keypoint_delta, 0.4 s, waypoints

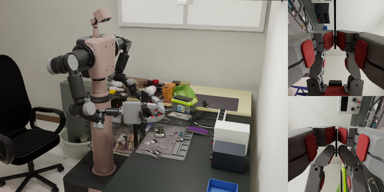R 133 714 1638, 100 -1 -8, 1 100 1, 8. L 120 713 1668, 47 -1 -88, -3 -100 -1, 9. Camera 868, 0 34 94, 100 0 0

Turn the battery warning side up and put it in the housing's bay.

R500500501500505499500496499 L486498528500427500504573500
